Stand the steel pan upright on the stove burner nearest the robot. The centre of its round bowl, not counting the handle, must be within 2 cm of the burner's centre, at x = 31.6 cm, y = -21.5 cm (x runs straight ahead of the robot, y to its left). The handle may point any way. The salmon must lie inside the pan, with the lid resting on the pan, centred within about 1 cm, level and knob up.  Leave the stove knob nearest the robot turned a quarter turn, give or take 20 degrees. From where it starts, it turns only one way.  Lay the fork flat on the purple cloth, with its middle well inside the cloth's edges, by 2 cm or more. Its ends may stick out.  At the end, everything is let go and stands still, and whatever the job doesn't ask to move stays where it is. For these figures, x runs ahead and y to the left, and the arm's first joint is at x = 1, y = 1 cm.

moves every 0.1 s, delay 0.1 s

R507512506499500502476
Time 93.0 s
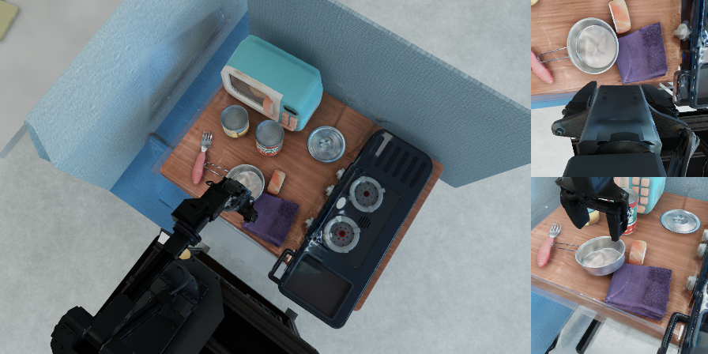C578 R490691273514599503423509563051

R514521512499500505477
R516528514498500507488
R515526512498501507500
R513521510498501506500
R511516508499501505500
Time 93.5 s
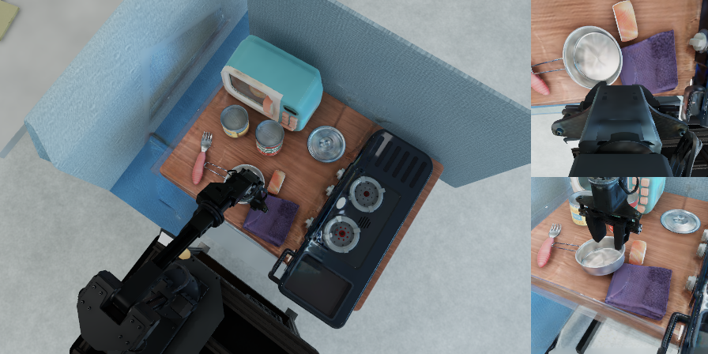C578 R494704278503600498421504561029

R508510506500501503500
R507508504
R507508504501501501500
R506507504500501502500
R506505503
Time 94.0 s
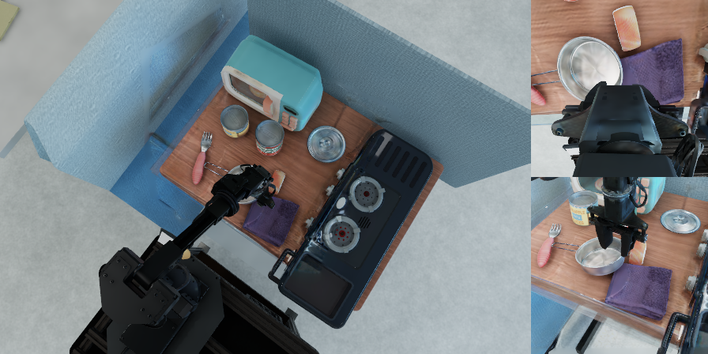C578 R496710280499600496421502561029

R505504503501501501500
R505504503
R506505503501501501500
R505503503
R504500502
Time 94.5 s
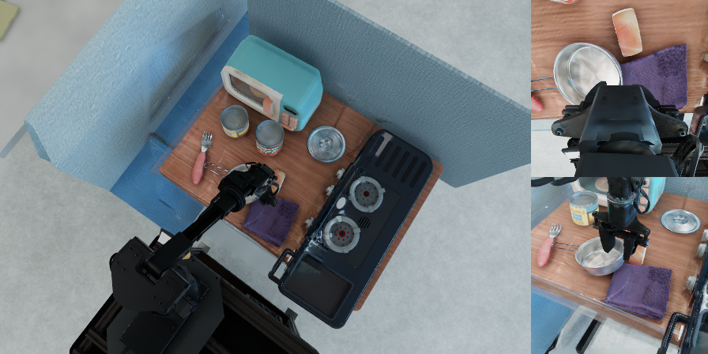C578 R497713281497600494421501561029

R503498501
R503497501
R503498501
R503498501
R503498501
R502498501
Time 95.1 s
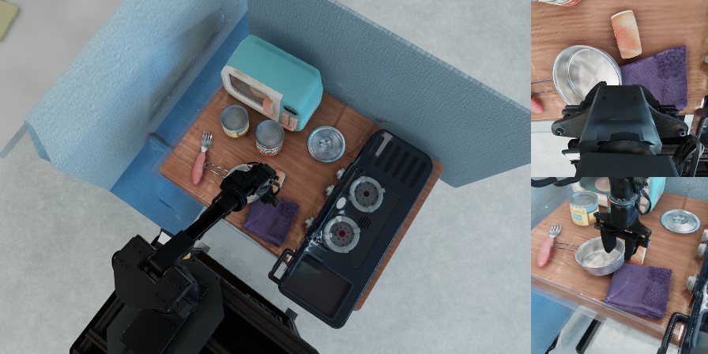C578 R498713282497600495421500562029

hold
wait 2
R499506499
R498510497500500501500
R497511496
R497510496
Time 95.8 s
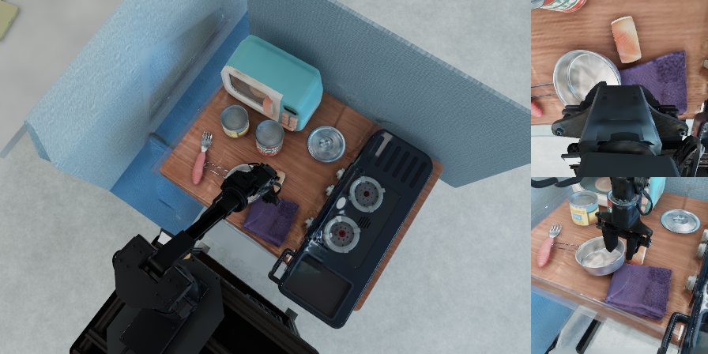C578 R498715282498600498421500562029

R497509498
R496509499
R495510499498499502500
R495509500
R495508500
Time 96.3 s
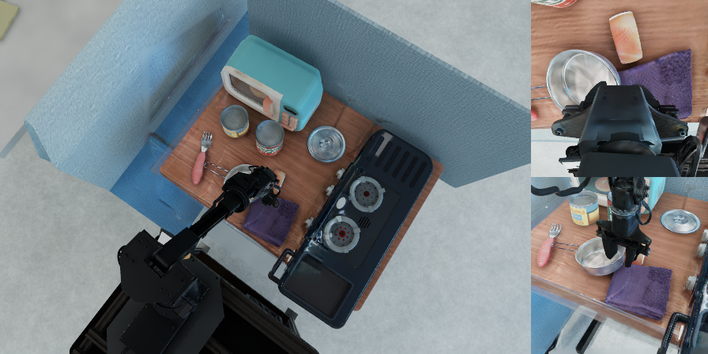C578 R498718282497600497422500562029

R496505500
R497503499
R497502500
R497502500
R497503499
R497502500
R498501500
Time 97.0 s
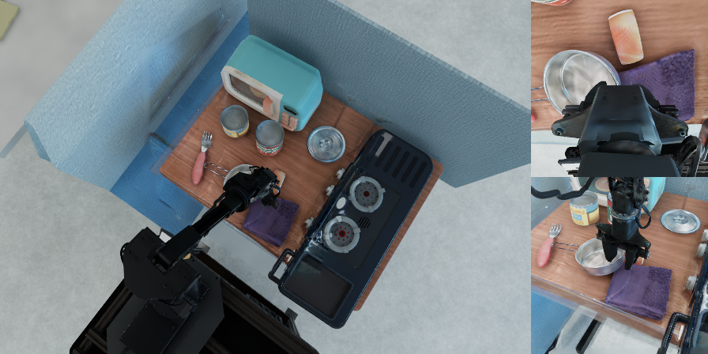C578 R498719281496600496421499562029

hold
hold
hold
R500500500500499500471
R500500500500499500471
R500500500500500500486
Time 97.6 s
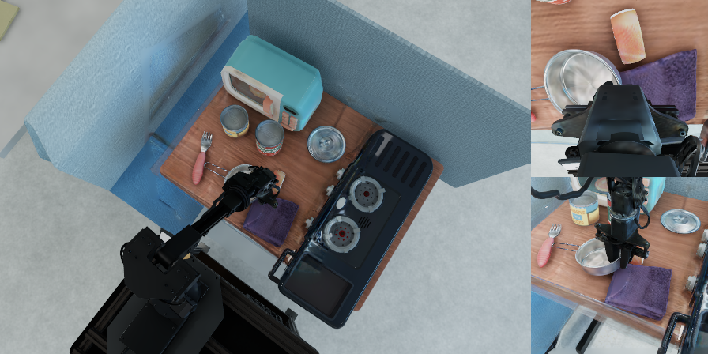C578 R498719282496600496421499561010

R500500500500500500494
R500500500500500500494
R500500500500500500494
R503484499501503499494
R506469499502506499494
R514465492503512499494
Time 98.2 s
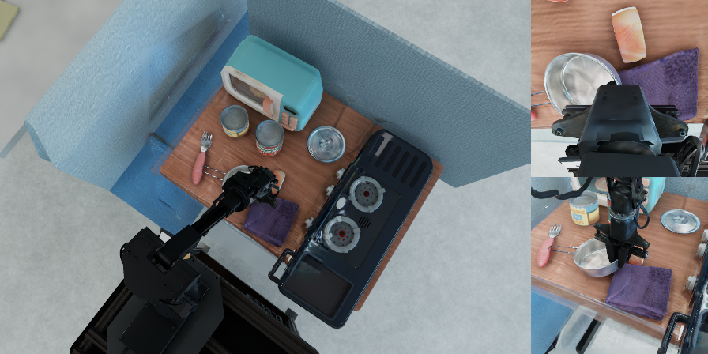C578 R497716281495600495421499562006

R523464488505518498494
R527472481504521499494
R529479479504521499494
R528486478503521500494
R528490478503521501494
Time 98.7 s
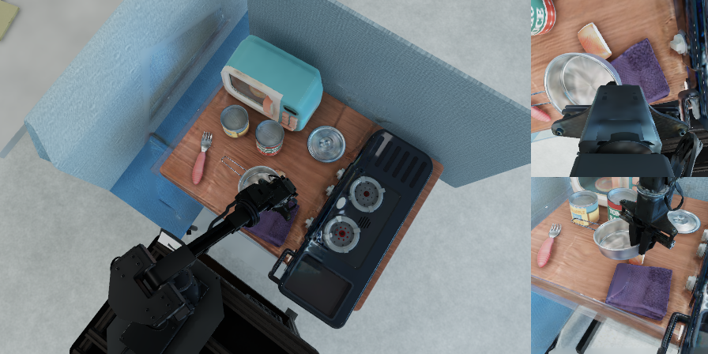C578 R509705274496600503445495583006

R527491479503521501494
R526491479503522501494
R526493479503521501494
R526494479503520500494
R526496478503521500494
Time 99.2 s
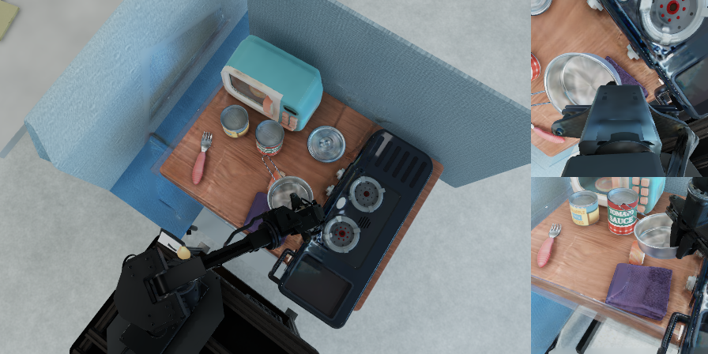C578 R521701266498599510476490597006

R526496478504521501494
R529498477504521500494
R531500476503521499494
R530503476503520499494
R527504477503518500494
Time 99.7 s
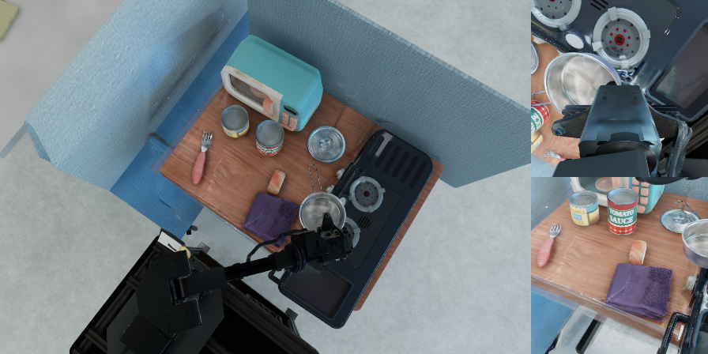C578 R534702256502599516510484598006

R520503482502513500494
R515507487502510499494
R512510491502509499494
R511511491501508500494
R509508492501507499494
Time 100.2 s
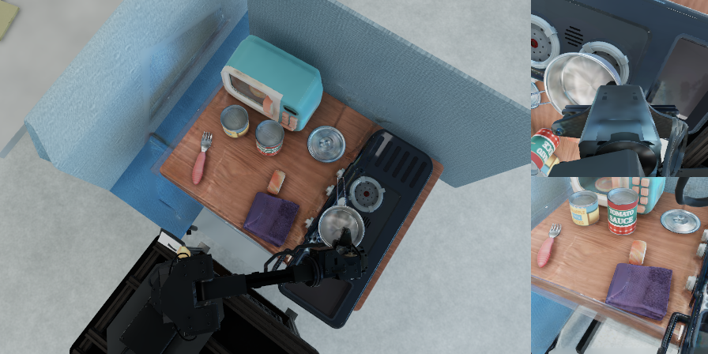C578 R541707251503598518526482595006

R505506496501504499494
R502505498
R500506499
R499506499500500500494
R499506500
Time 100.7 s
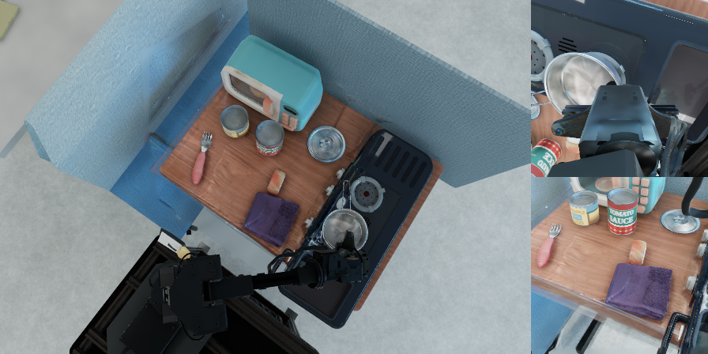C578 R542709251505598518529481594006

R500505501
R500503500
R500502498
R500501498
R500501498
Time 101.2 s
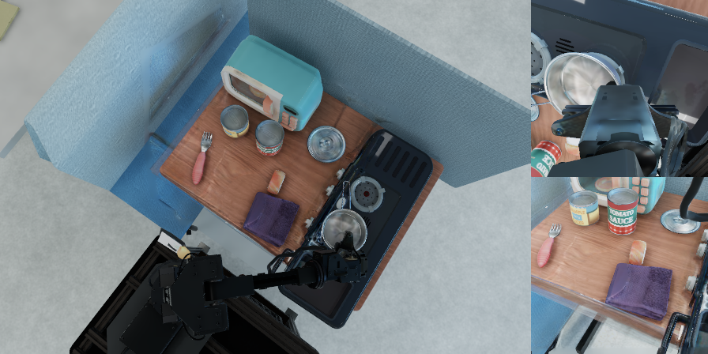C578 R542710251506598519530481593006

R500501498
R500501498
hold
R500500499500500501540
R500499499500500501540
R501486496500501500533
R502473492500501499514
R498465496499494498500
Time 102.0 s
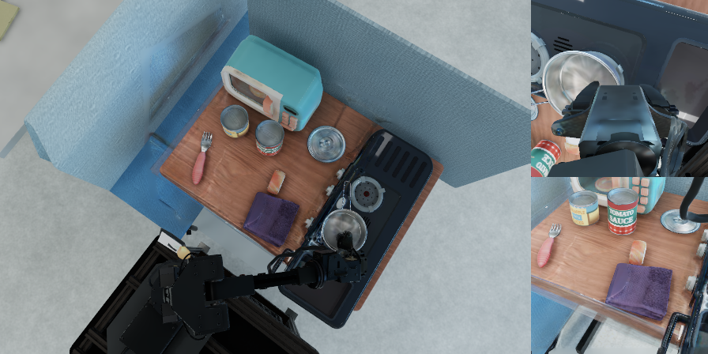C578 R541709250503598519530481593049

R495461501498487497500
R487471510498483498500
R481483517497482499500
R481490522497481498500
R482495525498481497500
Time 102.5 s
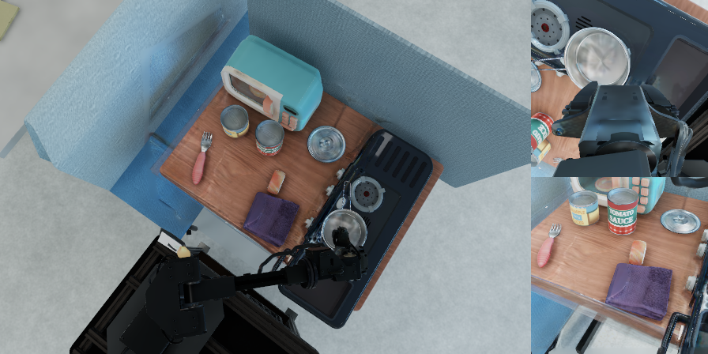C578 R536698254502599516506484598049

R483498523498481498500
R483500522497481499500
R485501522497481498500
R485502522497480498500
R486502521497481498500
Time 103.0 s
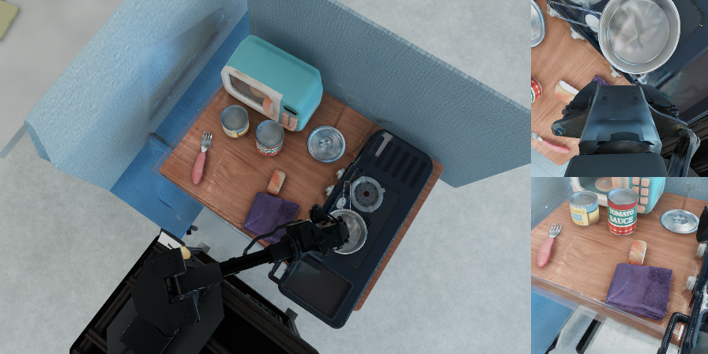C578 R528700264498599512474488596049

R486503521498481498500
R487506520498481498500
R486509520497481499500
R486509520497481499500
R486508521497481499500
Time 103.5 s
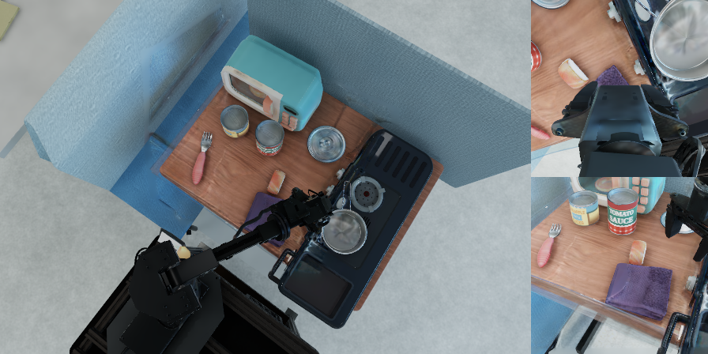C578 R521703273498600508444492583049

R486509520497481499500
R486511520497480499500
R486512521497481498500
R486512522497481498500
R486513520497482499500
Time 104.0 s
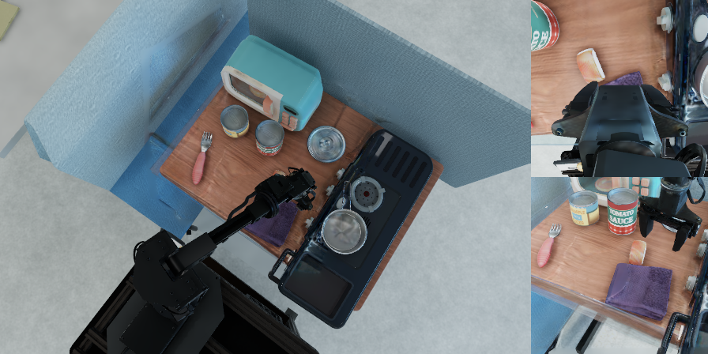C578 R515708282499600503423497564049

R488512516498486500500
R490510513498488500500
R494506509499492499500
R495506507499494499500
R497506506499494499500
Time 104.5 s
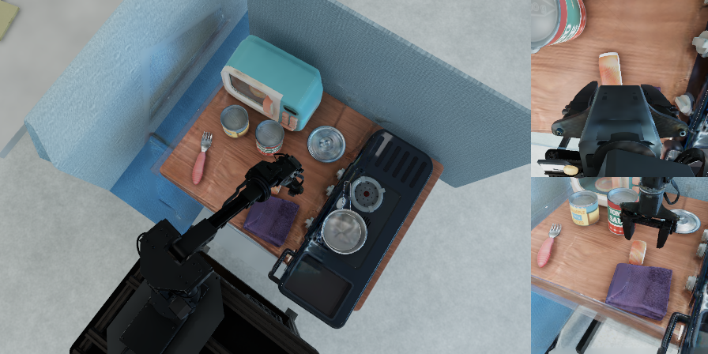C578 R510713288500600501412499547049

R497506506499494500500
R497506505499494500500
R497505505499495499500
R497505506499495499500
R498504505499495500500
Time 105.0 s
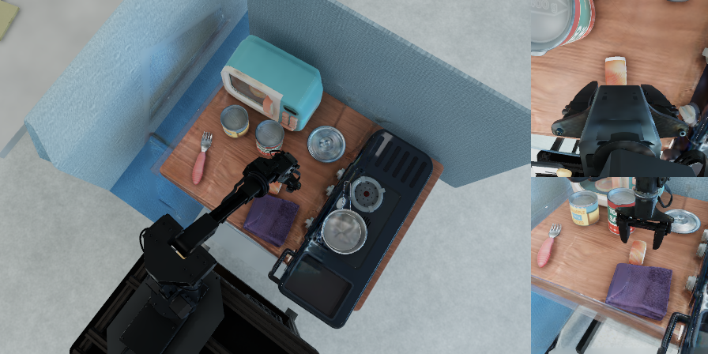C578 R509716290500600499409500540049

R499502503499497500500
hold
R500499502
R500499502
R500499501
R500499501
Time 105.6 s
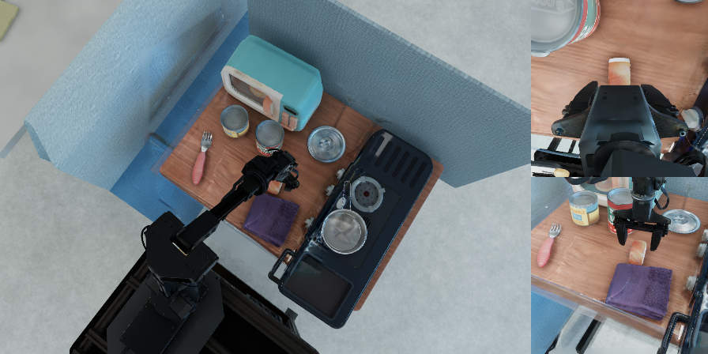C578 R508717290499600498408500538049

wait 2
R501505501
R502510502501500499500
R501512501
R500507500
R499506500
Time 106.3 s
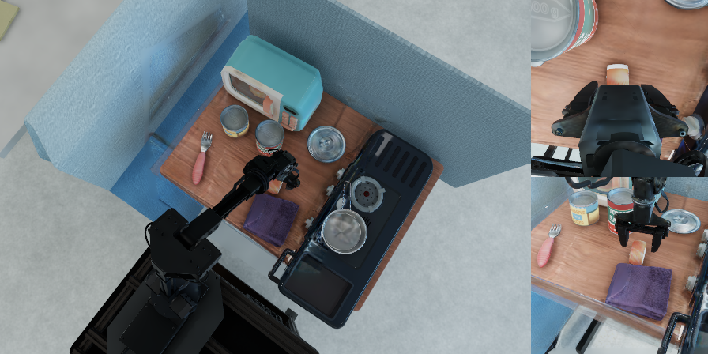C578 R509720292501600499407501538049

R499507500
R498509499
R498509500
R498509500
R499506500
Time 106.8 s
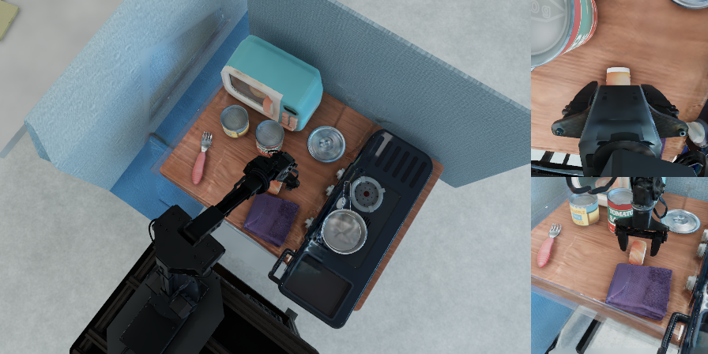C578 R509723292501600499407501538049

R499503499
R499502499
hold
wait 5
R500500500501500500465
R500500499501500500465
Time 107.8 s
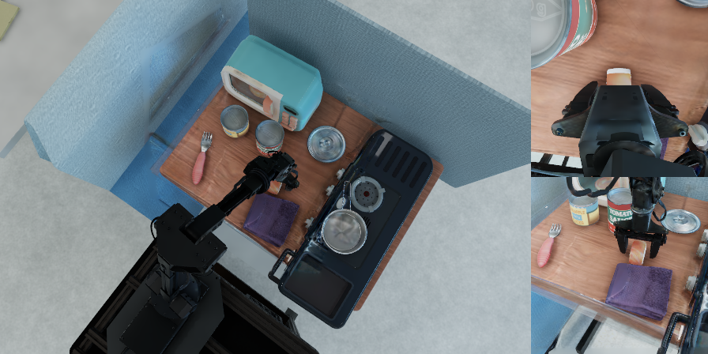C578 R509724292501600499407501537036

R500499500500500500479
R500500500500501501489
R500499500500500500489
R500500500500500500489
R503484498
R506468496500501499490
R516460487
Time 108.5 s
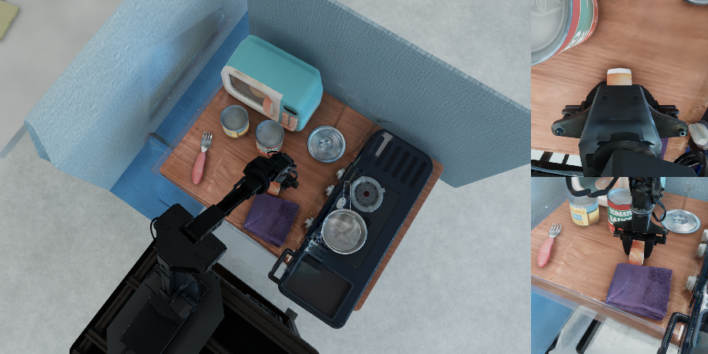C578 R508721291499600497407500537027

R528454480
R532464475501502498490
R531474475501503499490
R528480476
R519487484
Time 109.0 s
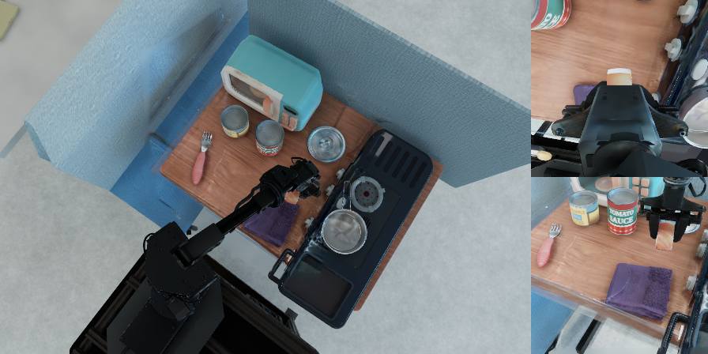C578 R521706282500600499407501536027

R519491483
R524491478
R529491473
R519495480
R519497482
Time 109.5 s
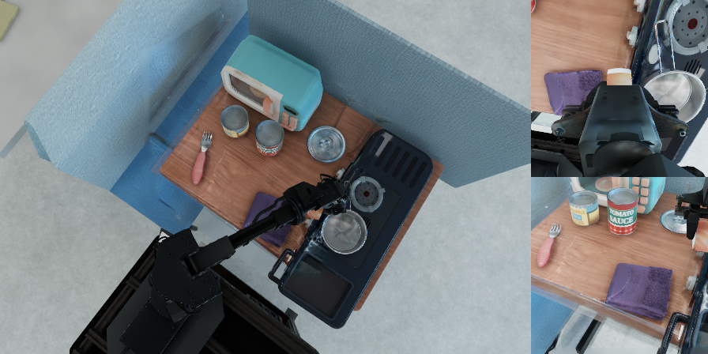C578 R532701272503600499407503538027

R524495478
R528495474
R519497479
R517504484
R519508485
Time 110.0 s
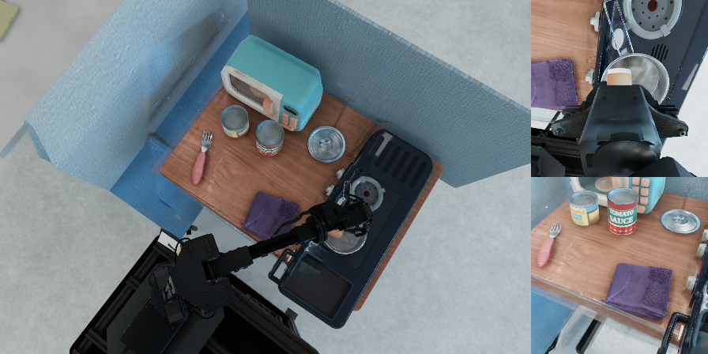C578 R542700265503600499407503537026

R515508488500501500490
R506511493
R501512499500500500490
R499512502
R498511502
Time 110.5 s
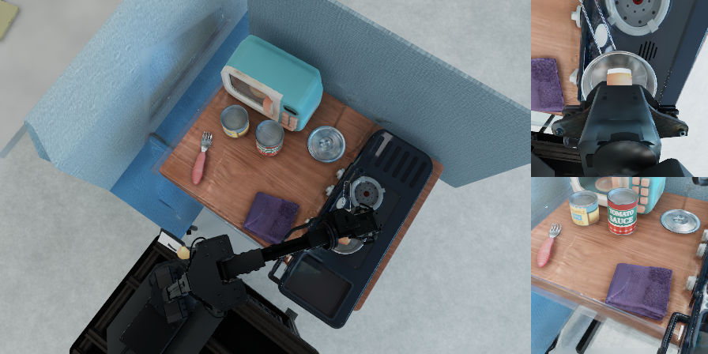C578 R546705262502600499407502538026

R499509500500499501490
R501508500
R501509501
R500509500
R500509500
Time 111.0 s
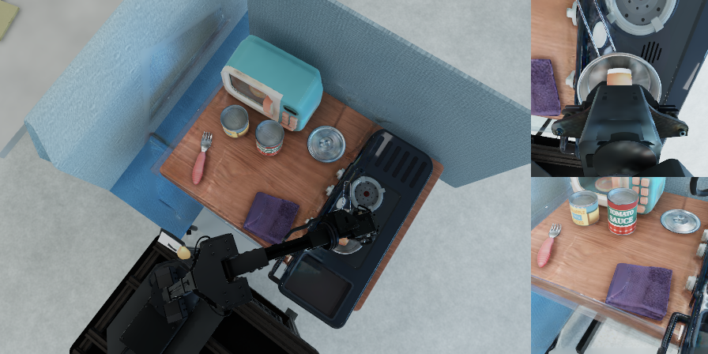C578 R546709261501600498407502537026

R500506501
R500503501
hold
hold
hold
R500500501500500499514
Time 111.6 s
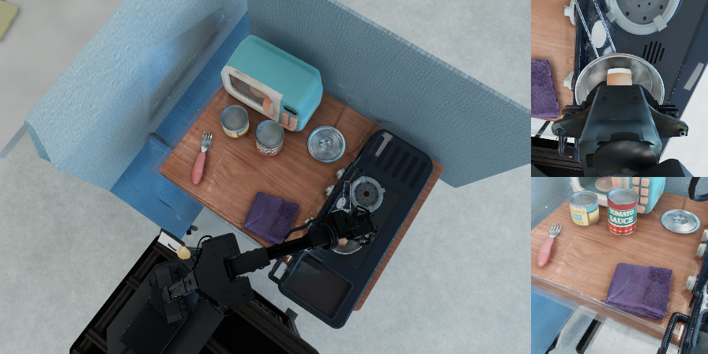C578 R546710261501600498407501537026

R500499501500500500510
R501487499501500500506
R501474496501501499500
R501463498501498499500
R500456502502495499500
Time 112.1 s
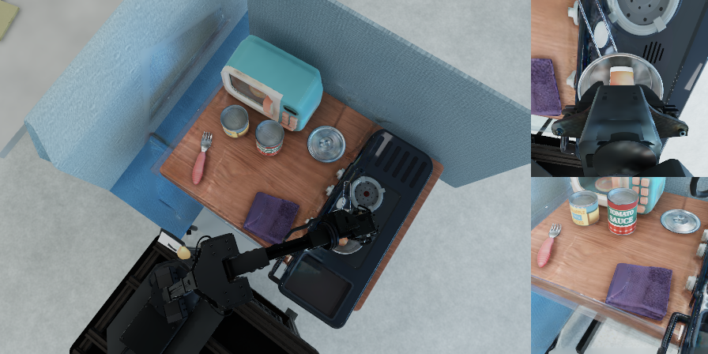C578 R545705262500600499406500535036

R499466516502492499500
R497478528503489500500
R496488527502490501500
R495496531502488500500
R495504534502487501500
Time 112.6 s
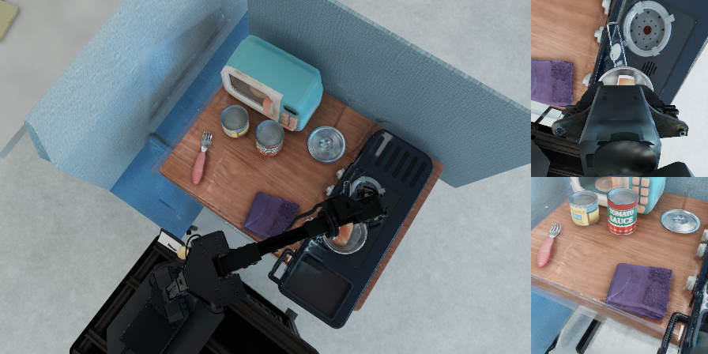C578 R545693272502600504402501520036

R495506531502489502500
R496508531503488501500
R497511532503486500500
R498510527503489499500
R497513528503489500500
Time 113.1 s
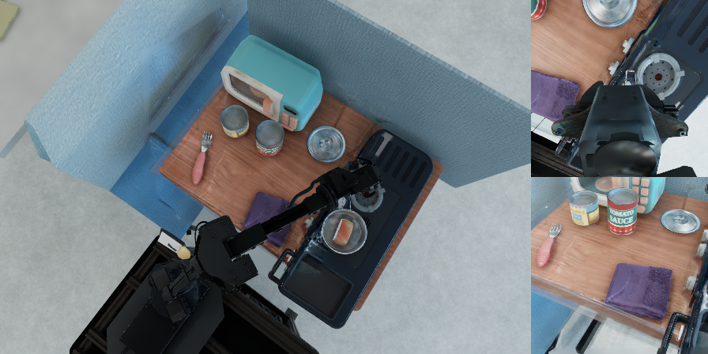C578 R543698287499600509400499498036

R498515532503487500500
R498512526502489500500
R496515526502489500500
R497517530504488499500
R498515527503489500500
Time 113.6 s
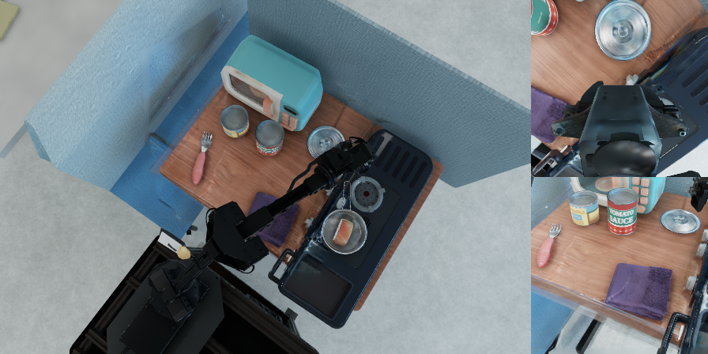C578 R542705301497599514403500477036

R496518525502490501500
R497517522502491500500
R497516519501492500500
R498513517502494500500
R499509513502495500500
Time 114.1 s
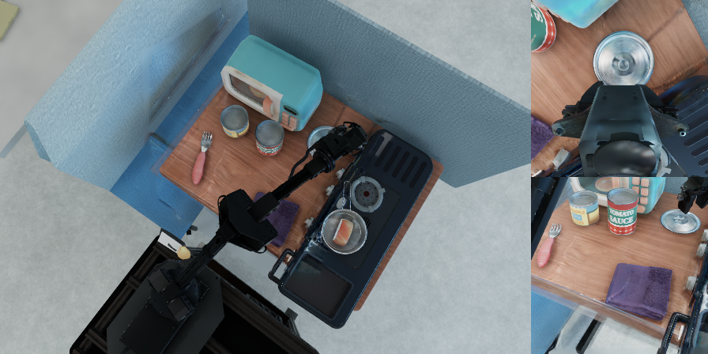C578 R541712310494599516407500464036

R500508509501496500500
R500507507
R499507506500498500500
R499506505
R498506505501497500500
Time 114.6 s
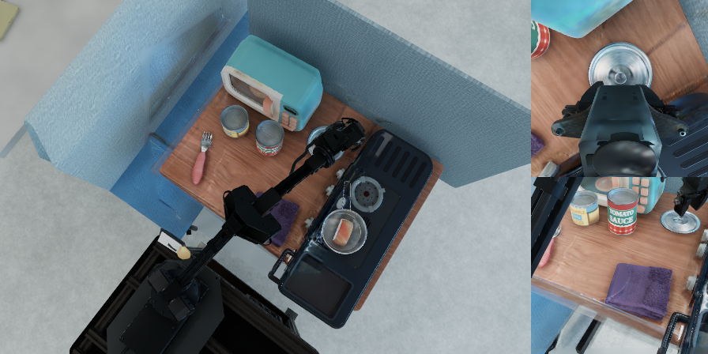C578 R540717314493598517409500459036

R499506505501497500500
R500505505
R500503504
R500500502
hold
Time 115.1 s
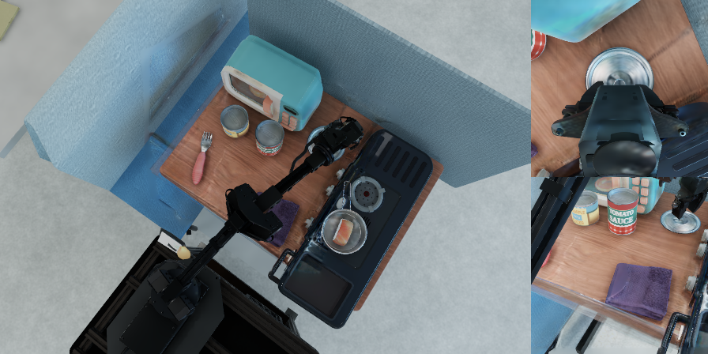C578 R540719316492598517410501456036

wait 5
R499505500
R498508501
R498509501
R498508500
R498509500
R499509501
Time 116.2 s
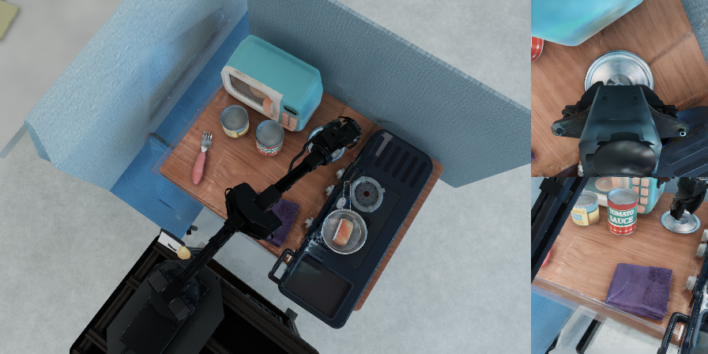C578 R540721317493598518410502456036

R499509501
R499508501
R499505500
R500503500
hold
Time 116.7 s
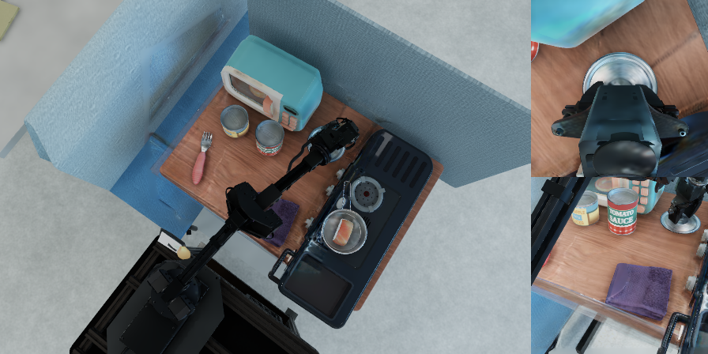C578 R539723317493598518410501456036

hold
hold
hold
hold
R501500499500499500471
R500500500500499500471
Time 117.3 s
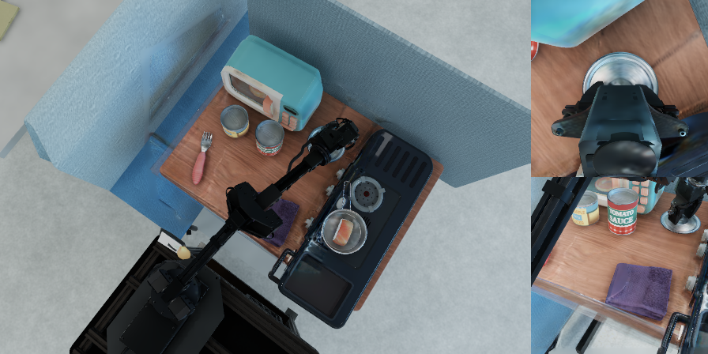C578 R539724317493598518410501456030

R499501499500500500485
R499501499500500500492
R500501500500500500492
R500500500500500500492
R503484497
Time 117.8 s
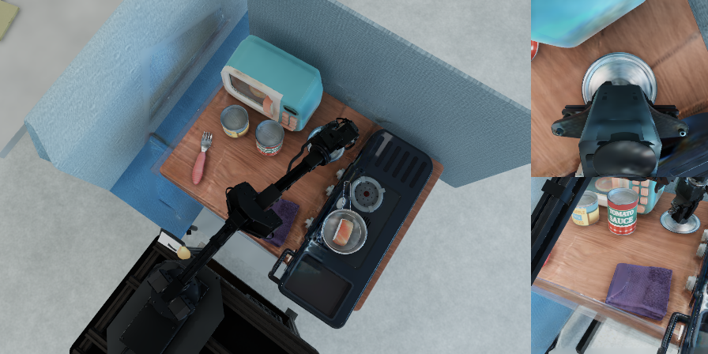C578 R539724317493598518410502456016

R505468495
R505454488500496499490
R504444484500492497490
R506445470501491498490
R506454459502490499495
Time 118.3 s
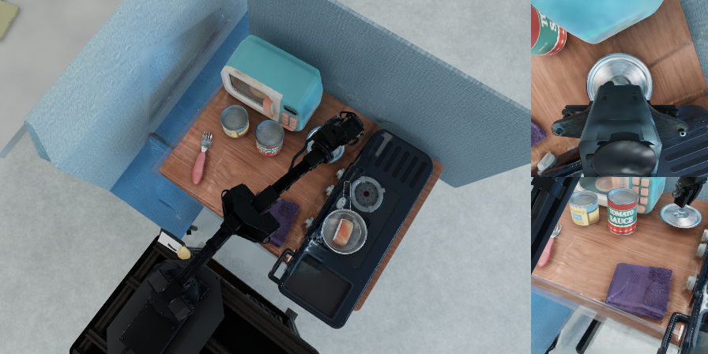C578 R539706313491598517417502444003

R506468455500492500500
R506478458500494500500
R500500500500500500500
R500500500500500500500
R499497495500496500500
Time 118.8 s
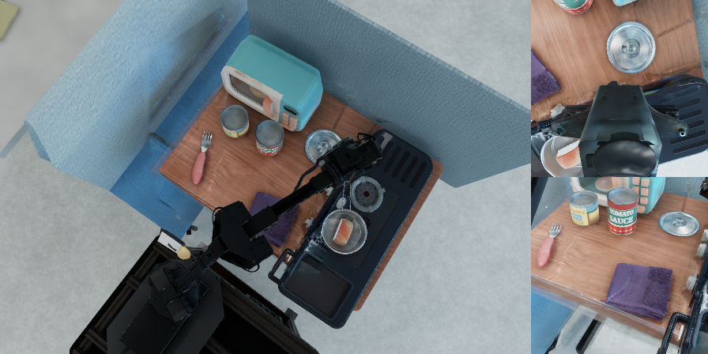C578 R541699301490598516423503436003

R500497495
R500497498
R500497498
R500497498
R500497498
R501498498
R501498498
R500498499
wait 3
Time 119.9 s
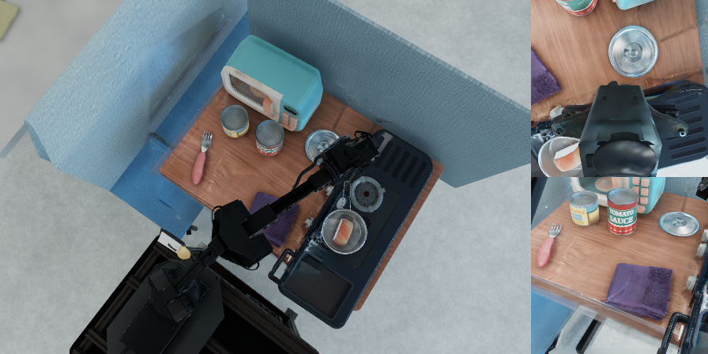C578 R541699301489598516424502435003

hold
R500500499500501500532
R500500500500500500532
R500500500500500500519
hold
hold
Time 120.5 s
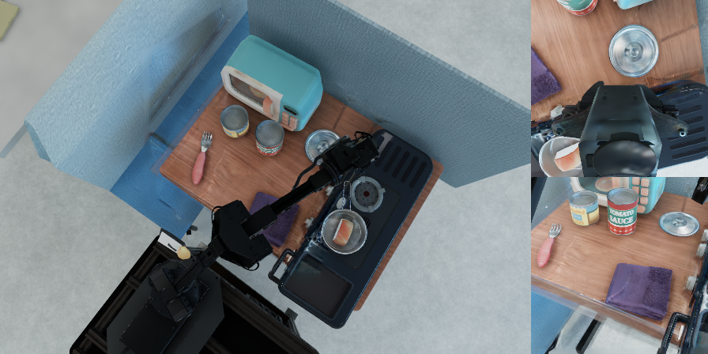C578 R541699301489598516424502435035

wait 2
R499511510498499498500
R499523519496498496500
R499519516496498496500
R495525521495496496500
R495530524494495494500
R494531524494495494500
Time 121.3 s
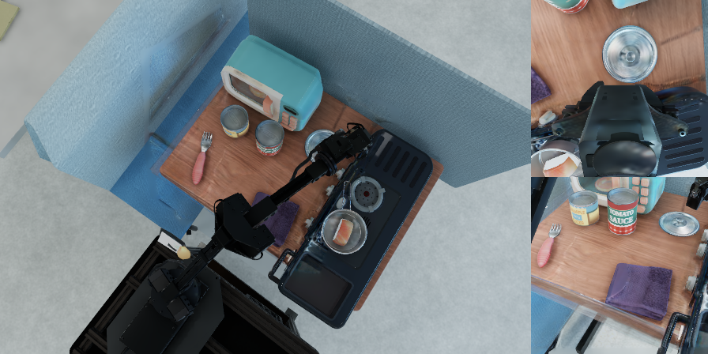C578 R541706305494599510426502433035

R494522517495496497500
R495519514496497498500
R498519511497497497500
R498521510497497497500
R497518510497498497500
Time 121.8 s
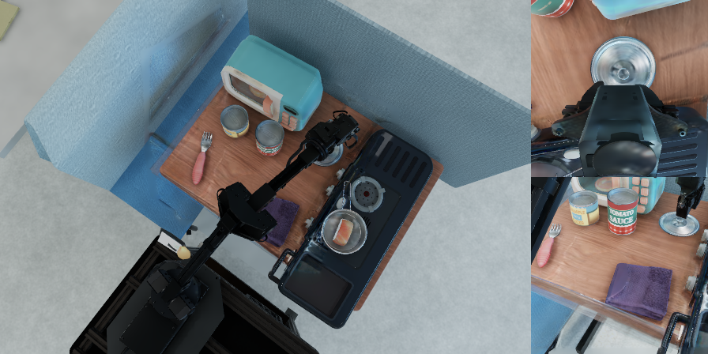C578 R539716311499600502429501429035

R497512509498498498500
R498510506
R499510503
R499511502
R499511502
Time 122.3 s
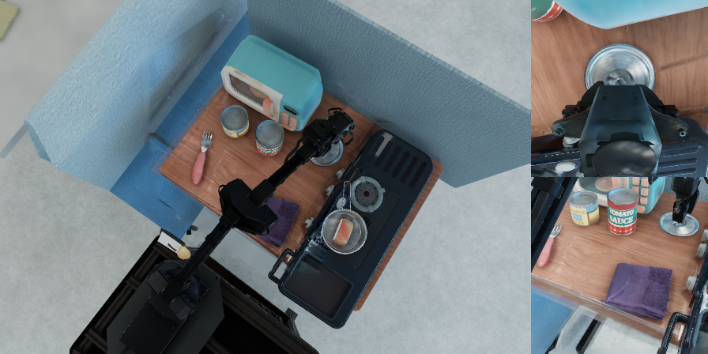C578 R539720314502600501430502428035

R498512501
R498512501
R498509501
R498506502
R499505502
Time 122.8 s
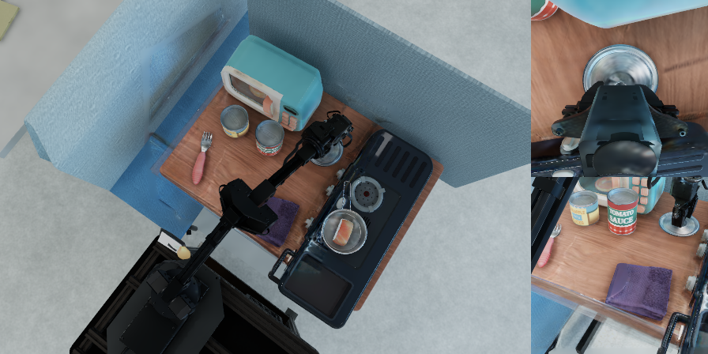C578 R539723313501600501430502428035

R499504502
R499504502
R499504502
R499503502
R499502502
R499502501
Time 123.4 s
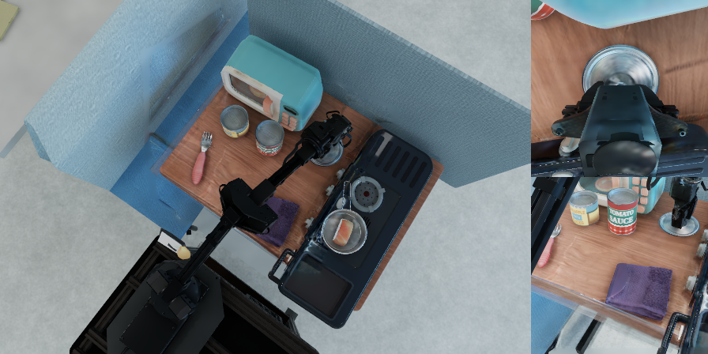C578 R539724313502600500431502428035

hold
hold
hold
R500500500500501500472
R500500501500501500472
